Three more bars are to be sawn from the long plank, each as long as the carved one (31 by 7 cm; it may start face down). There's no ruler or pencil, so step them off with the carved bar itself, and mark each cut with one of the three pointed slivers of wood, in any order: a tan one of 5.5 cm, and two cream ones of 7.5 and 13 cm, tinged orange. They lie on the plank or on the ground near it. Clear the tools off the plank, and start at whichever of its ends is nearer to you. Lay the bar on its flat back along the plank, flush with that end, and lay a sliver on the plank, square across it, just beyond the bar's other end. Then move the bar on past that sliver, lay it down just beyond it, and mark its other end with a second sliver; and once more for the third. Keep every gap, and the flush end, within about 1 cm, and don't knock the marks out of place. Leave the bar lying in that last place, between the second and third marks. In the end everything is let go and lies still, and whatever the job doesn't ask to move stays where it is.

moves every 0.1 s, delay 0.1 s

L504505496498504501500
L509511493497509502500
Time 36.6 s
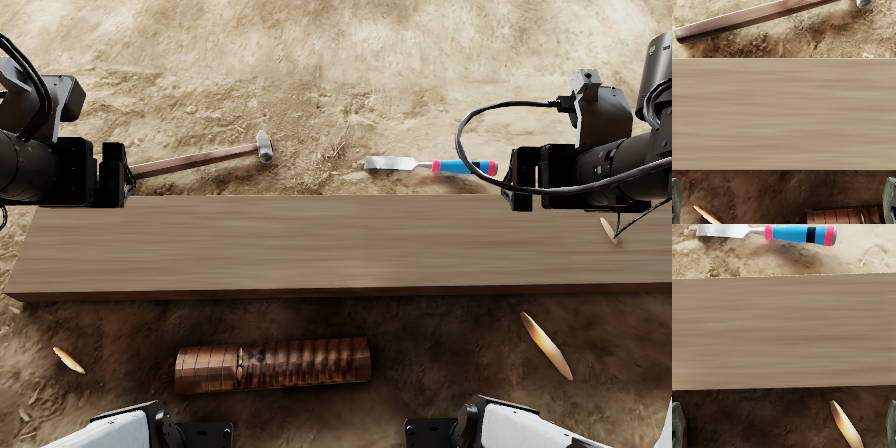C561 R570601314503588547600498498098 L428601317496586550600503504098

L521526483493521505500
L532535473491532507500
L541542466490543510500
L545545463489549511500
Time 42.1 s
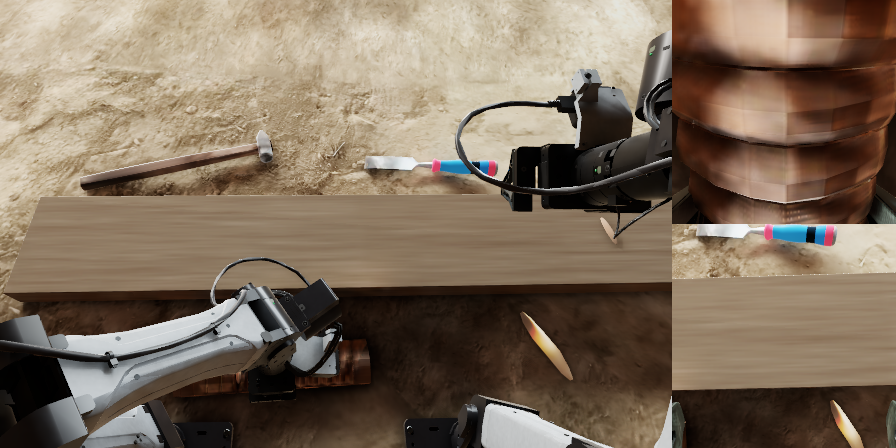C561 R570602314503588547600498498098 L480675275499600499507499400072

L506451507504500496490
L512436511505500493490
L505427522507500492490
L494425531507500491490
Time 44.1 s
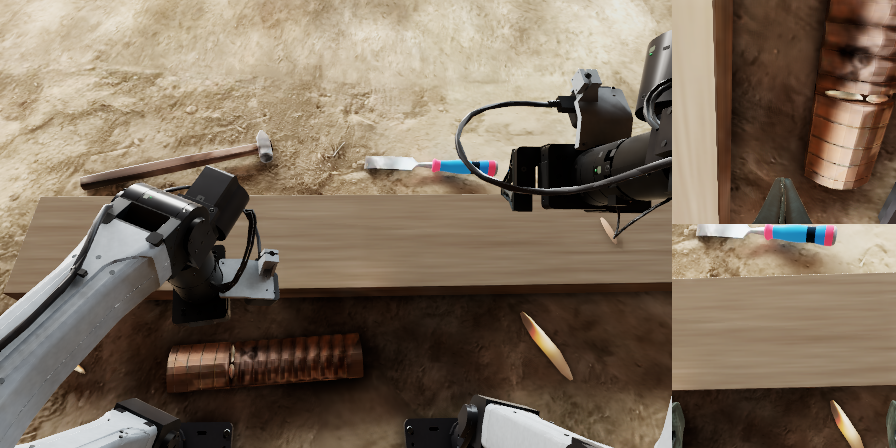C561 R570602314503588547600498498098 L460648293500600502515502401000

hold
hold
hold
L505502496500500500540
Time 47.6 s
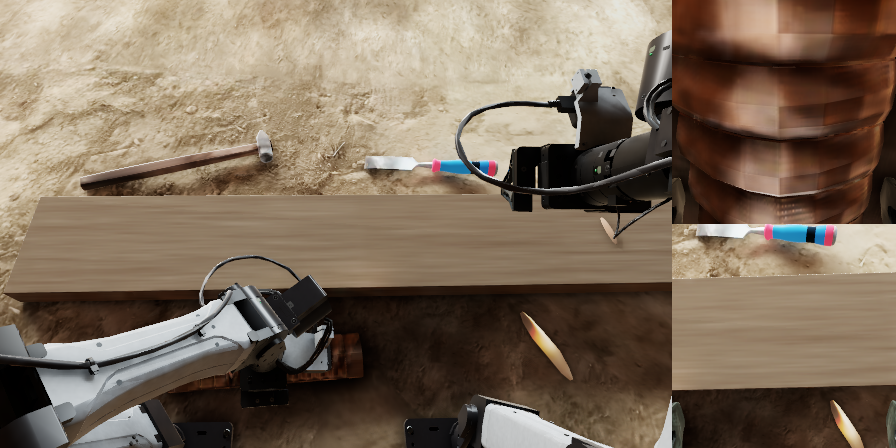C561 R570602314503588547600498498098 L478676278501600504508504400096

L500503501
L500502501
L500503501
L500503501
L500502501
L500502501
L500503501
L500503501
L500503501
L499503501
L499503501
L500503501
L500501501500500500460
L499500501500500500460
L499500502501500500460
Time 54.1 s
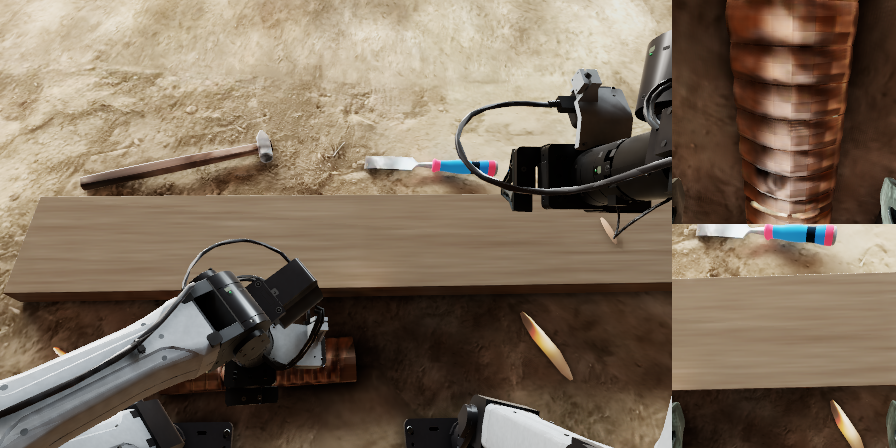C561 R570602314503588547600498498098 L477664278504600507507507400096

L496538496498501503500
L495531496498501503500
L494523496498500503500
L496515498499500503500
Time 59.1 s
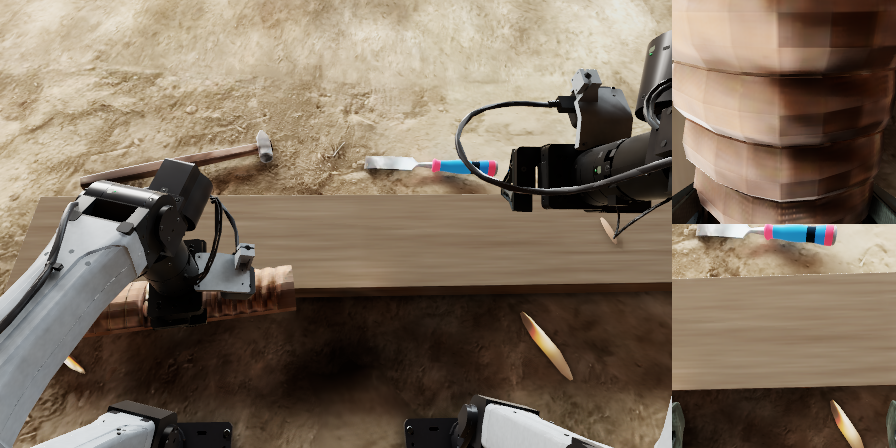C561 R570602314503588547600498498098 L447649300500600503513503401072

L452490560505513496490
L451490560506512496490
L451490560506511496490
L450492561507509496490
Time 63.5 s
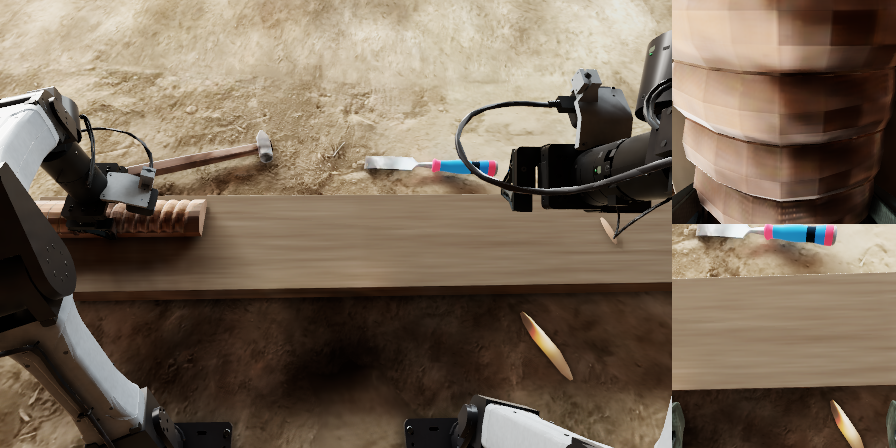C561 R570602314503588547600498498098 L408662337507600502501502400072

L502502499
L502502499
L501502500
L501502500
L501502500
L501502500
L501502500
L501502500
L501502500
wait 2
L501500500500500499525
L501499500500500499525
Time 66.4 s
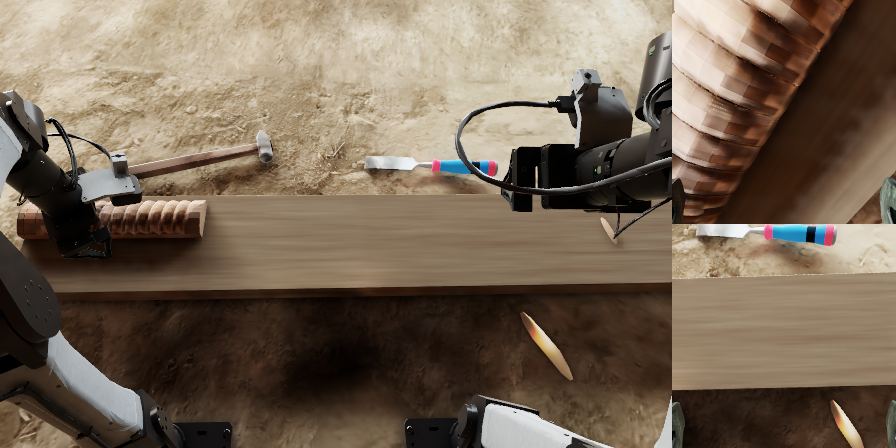C561 R570602314503588547600498498098 L407652322508600504566498425095

L487482463504432503500
L487483464504432503500
L487484463503432503500
L487485464502432504500
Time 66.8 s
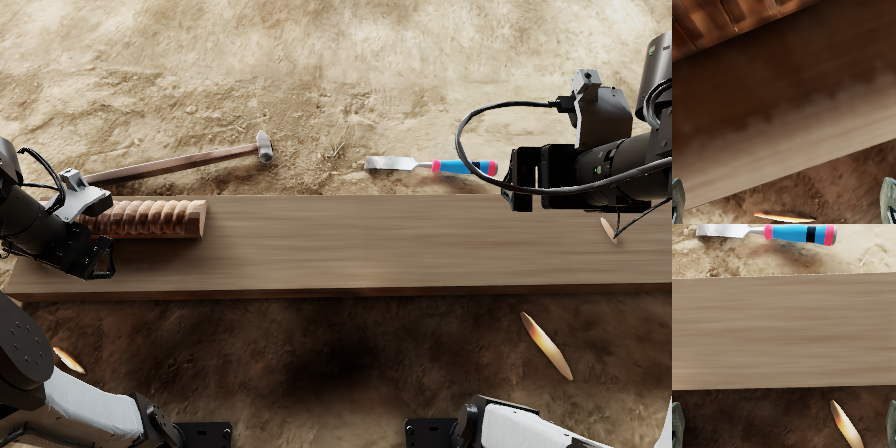C561 R570602314503588547600498498098 L404652309506600504599495483095

L487487465502433504500
L487489464502433504500
L486493464501433504500
L487496465500433505500
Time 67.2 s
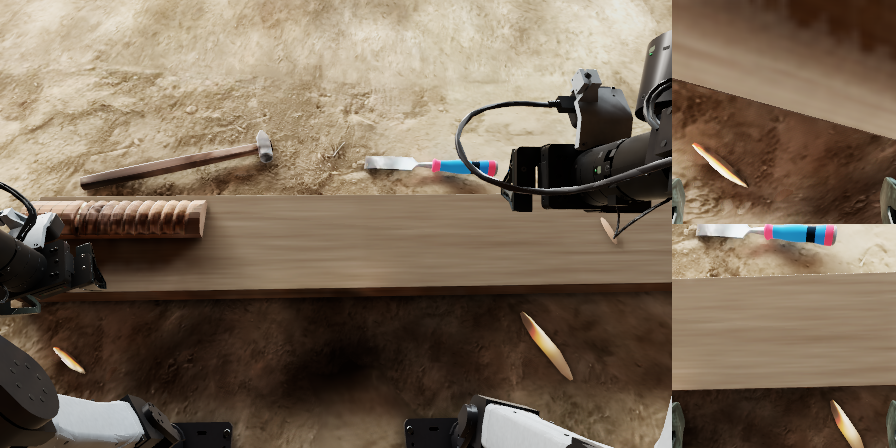C561 R570602314503588547600498498098 L401653295504600503587495550095

L486509459501452506500
L485521452502471507500
L487520459502488506500
L490514472502498506500
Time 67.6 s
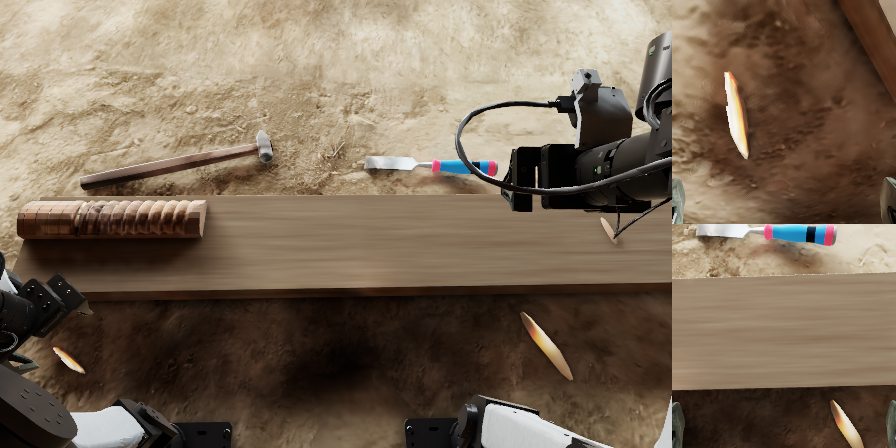C561 R570602314503588547600498498098 L399662280504600502556496583095

L490502488502503508500
L491494495502504508500
L490489499502504508500
L489489500502503508500
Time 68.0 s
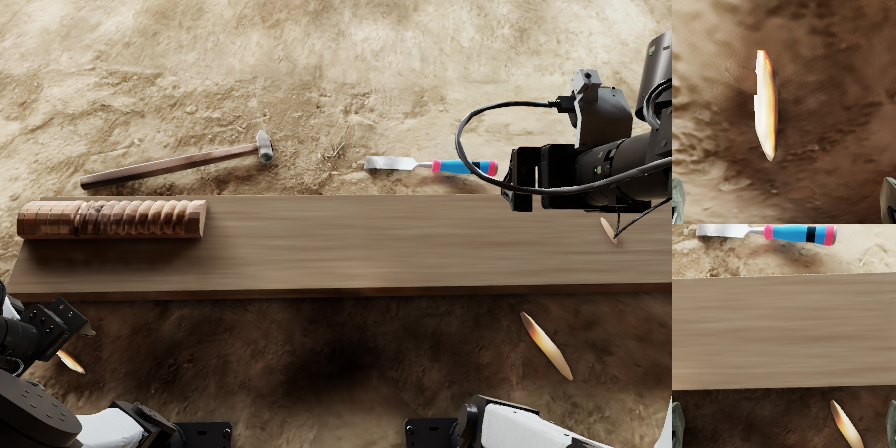C561 R570602314503588547600498498098 L399665277505600502556496582095

L489489500502503508500
L489489500502502508500
L490490499502502508500
L493493499501501506500
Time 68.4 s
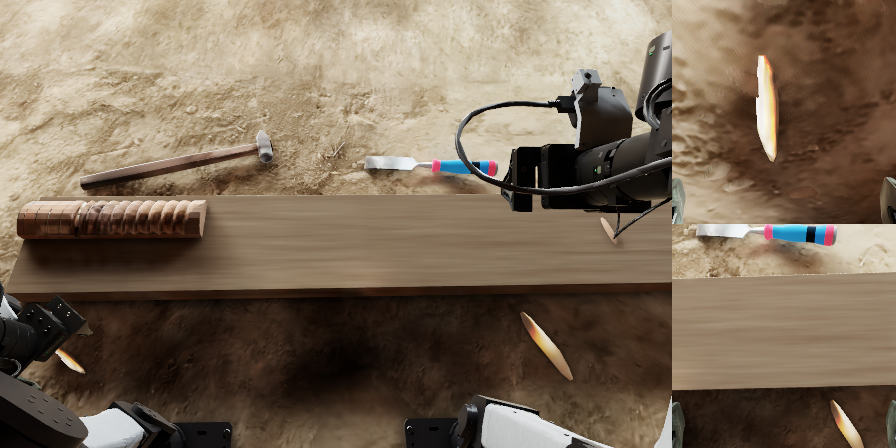C561 R570602314503588547600498498098 L398663278501600505558496581095

L495496499500501503500
L497499499
L498499499
hold
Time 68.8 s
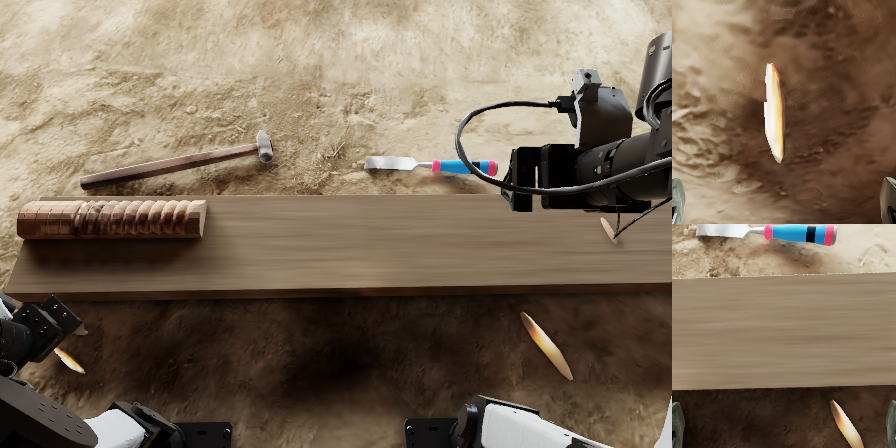C561 R570602314503588547600498498098 L397662277498600504559497581095

hold
hold
hold
L499505501500500500460
L499510501501500500460
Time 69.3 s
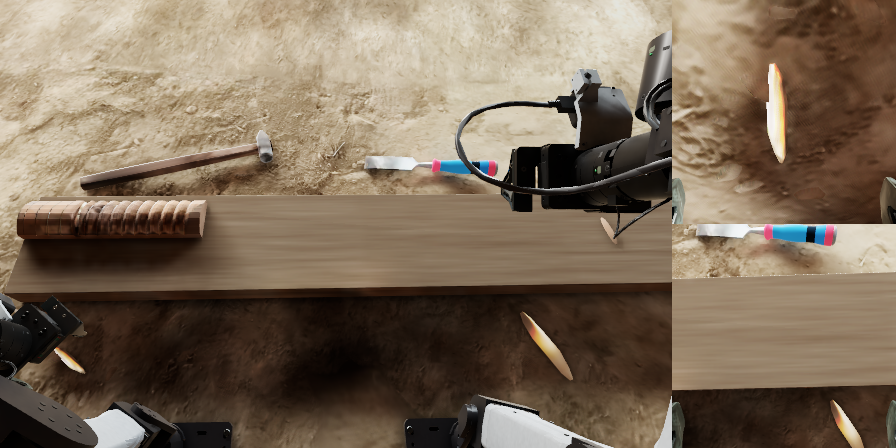C561 R570602314503588547600498498098 L396662277498600505559498581075

L500518501502500500460
L505527498501500498477
L510533495499500496489
L511534494499500495500
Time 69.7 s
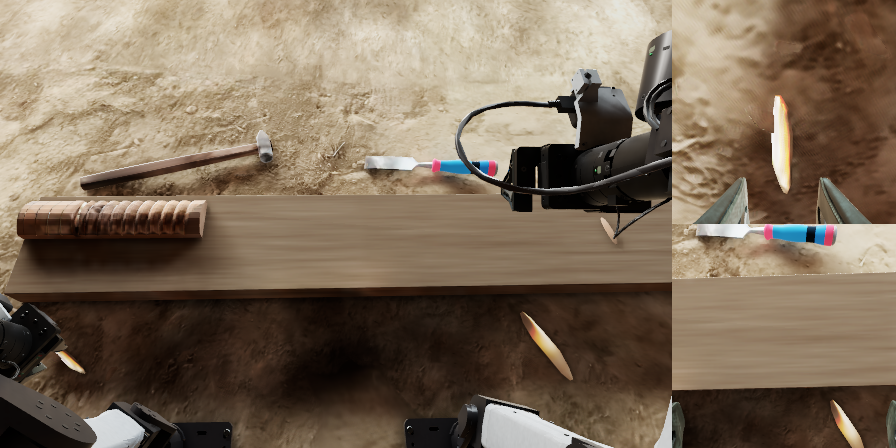C561 R570602314503588547600498498098 L393667278493599508559498581034

L511529494499500495500
L512523495499500494500
L512517496499501495500
L511515497499500495500
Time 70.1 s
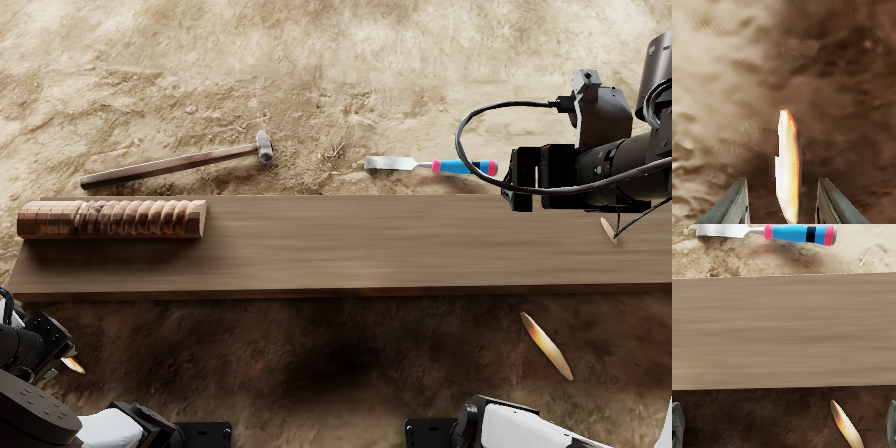C561 R570602314503588547600498498098 L393673278493599508559498581034

L511512497499500495500
L511510497499500495500
L511509497500500496500
L511509497500500496500
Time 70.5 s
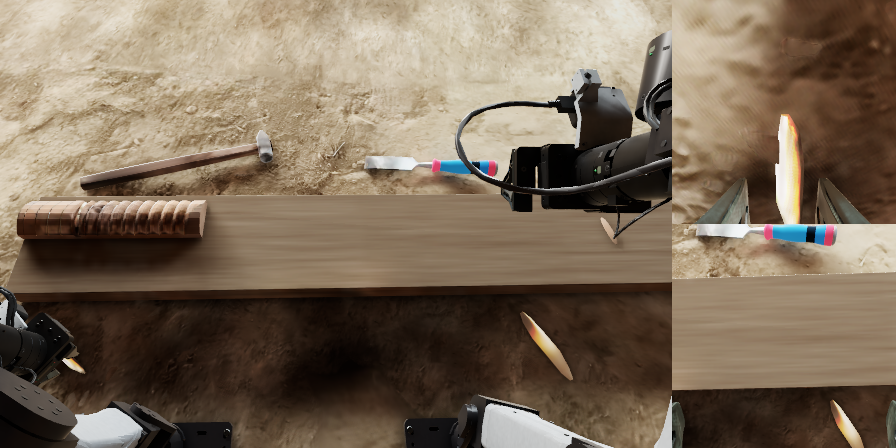C561 R570602314503588547600498498098 L394674278493600507559498581034

L511508497499500496500
L510507497500500496500
L508506498500500496500
L506504499500500497500
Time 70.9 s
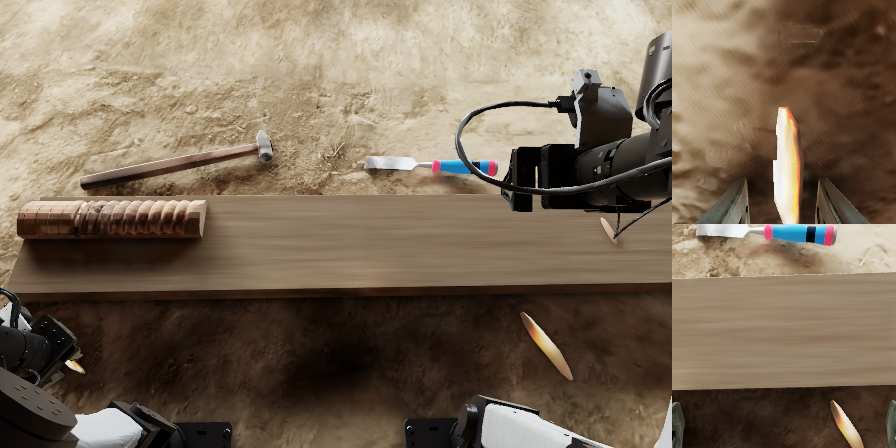C561 R570602314503588547600498498098 L395675277495600507559497581034

L503503500
L503503500
L503503500
L503502500
L503502500
L503502500
L503503500
L503503500
L503502500
L503502500
L503501500500500498466
L503500500500500498466
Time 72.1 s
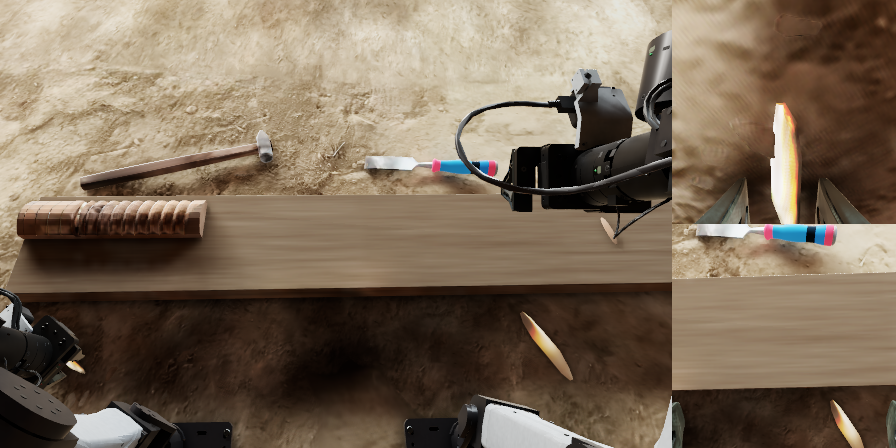C561 R570602314503588547600498498098 L396675278496600508558495581012

L502500498499500499489
L502500498498500500489
L501500498498500500489
L501500498
L501500497
L501500497
L501500498
L501500498
L501500498
L501500497
L501500497
L501500498
L502500498
L501498498
L501496497
L501492498
L499488499
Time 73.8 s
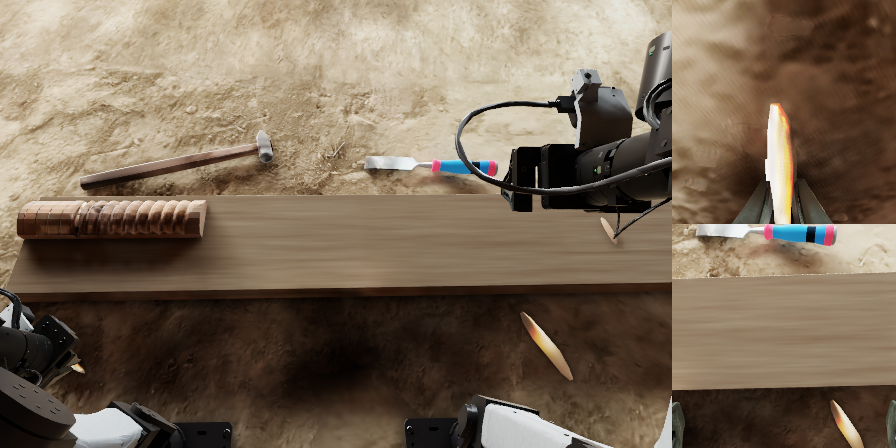C561 R570602314503588547600498498098 L396675277497600508558495581012

L497480500
L495472501
L492454508502500505490
L492440513504500507490
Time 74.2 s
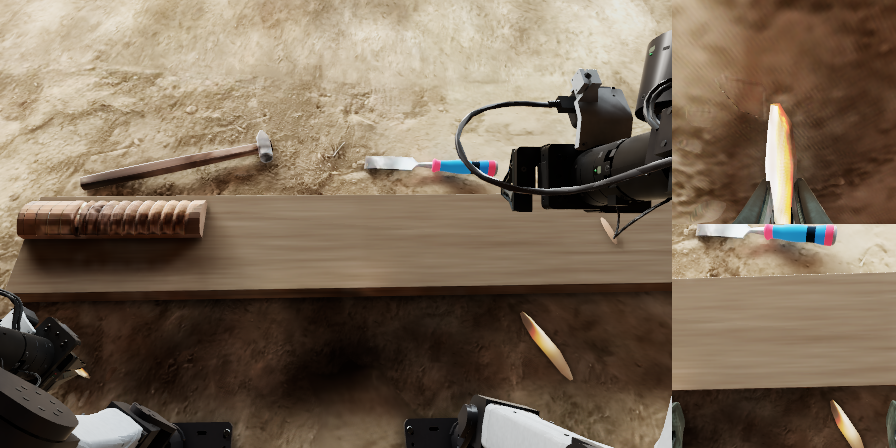C561 R570602314503588547600498498098 L400671275504600504558494581012

L506438528506511509490
L524442542507523510490
L540459551507530509490
L545474553507531509490
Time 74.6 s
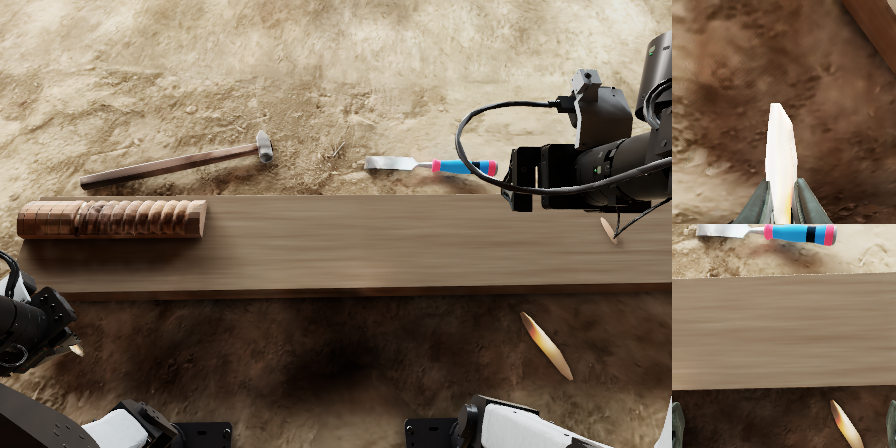C561 R570602314503588547600498498098 L408655287500600508576495565012

L551484554507531507490
L553486555507532507490
L553488560507533508490
L555490560507533508490
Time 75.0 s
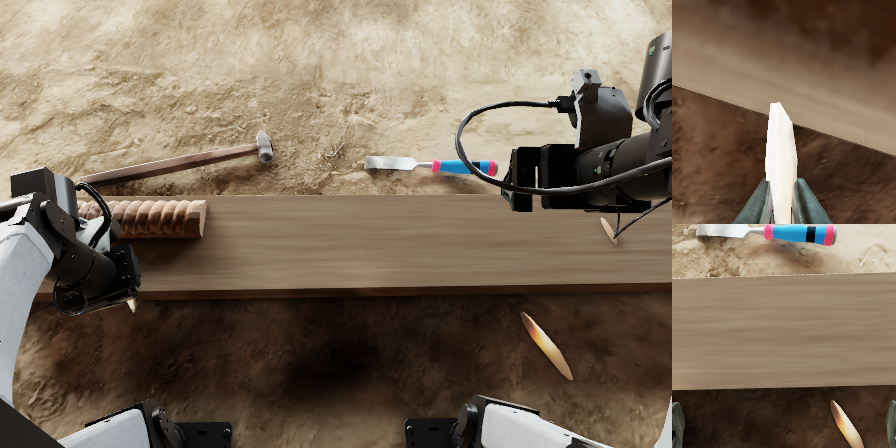C561 R570602314503588547600498498098 L428653305502599512596495527012

L552493558506525507490
L548495555506517506490
L534495543505508505490
L523495533505501504490
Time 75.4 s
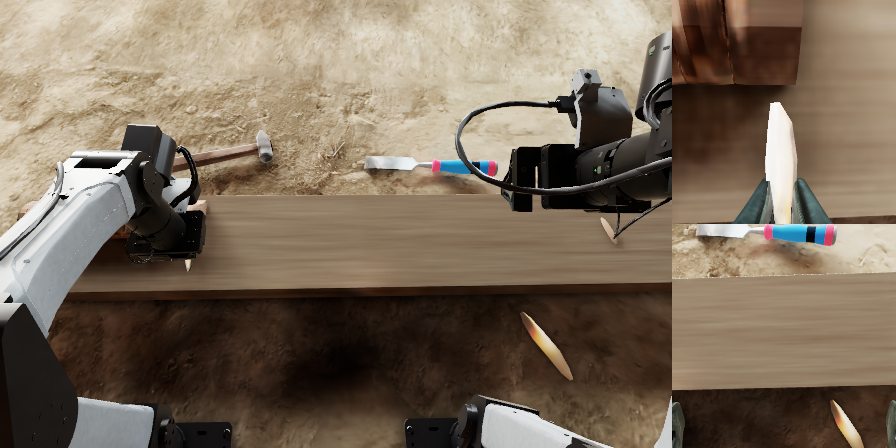C561 R570602314503588547600498498098 L446656321503599513600497500012

L509491522505498504490
L502489516505497503490
L499488512505498503490
L499488511505498503490
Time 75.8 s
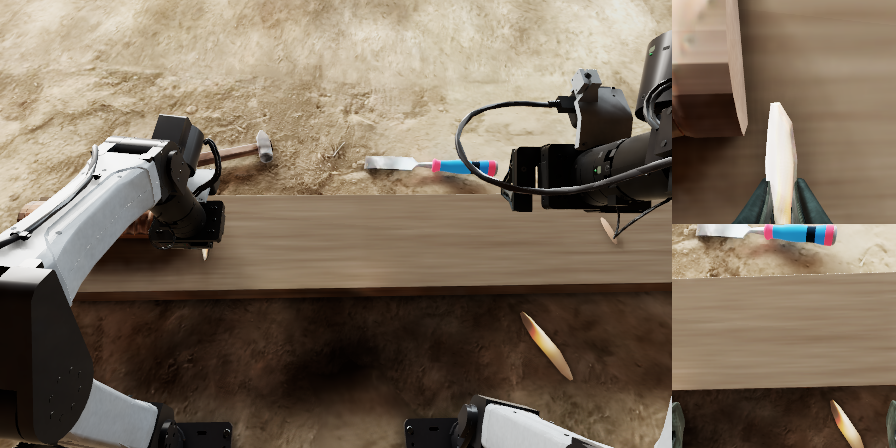C561 R570602314503588547600498498098 L449656324502599513600498501012

L499489510505499503490
L499489510505499503490
L499491508504499502490
L499493505503499502490
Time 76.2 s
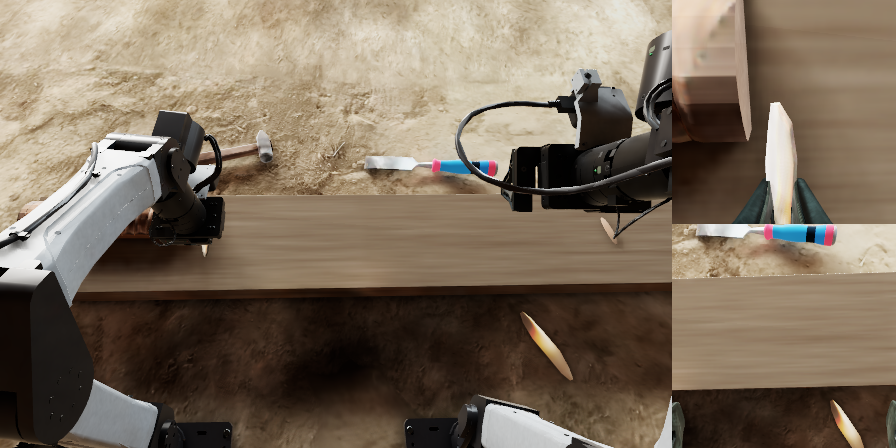C561 R570602314503588547600498498098 L448655326500599515600500502012

L499495503
L500497501
L500498500
L501498500
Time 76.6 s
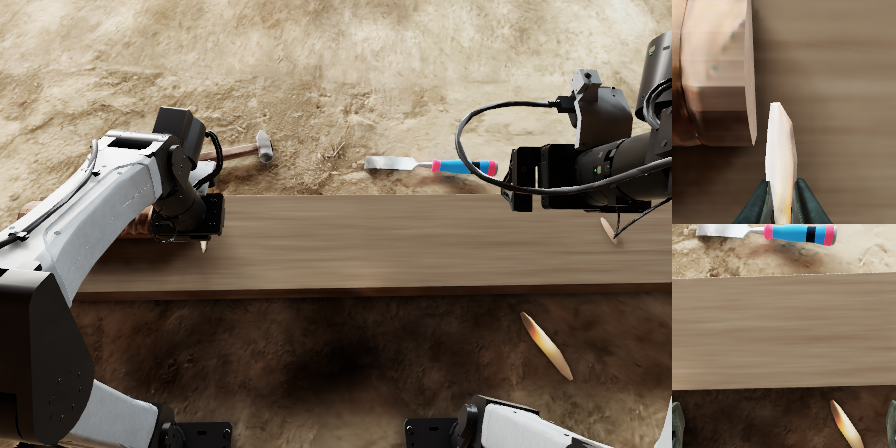C561 R570602314503588547600498498098 L448654327498599516600501502012

L501498500
hold
hold
hold
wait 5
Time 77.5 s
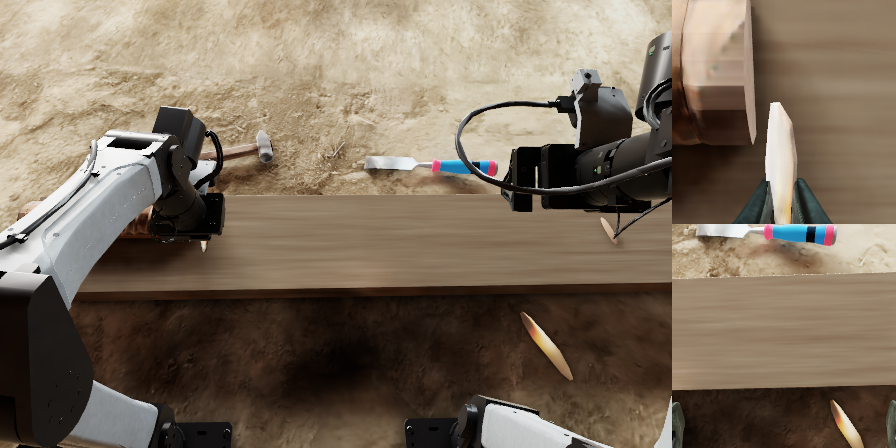C561 R570602314503588547600498498098 L448654327498599517600501502012

hold
L499507499497500500490
L497515499494500500490
L497522497492500500490
L497528496489500501490
L498526496490500501490
L498521496492500501490
L498514498495500500490
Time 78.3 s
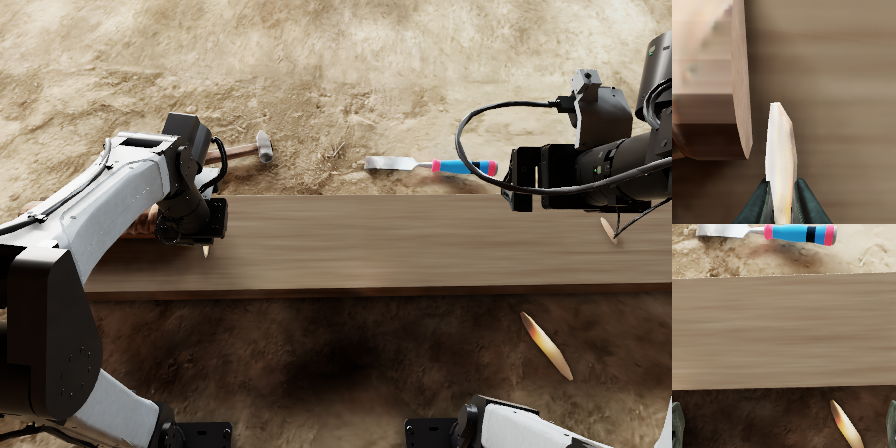C561 R570602314503588547600498498098 L448659326498599510600502502012

L498511498496500500490
L498511498496500500490
L498511498496500500490
L498511498496500500490
L498511498496500500490
L499509498496500500490
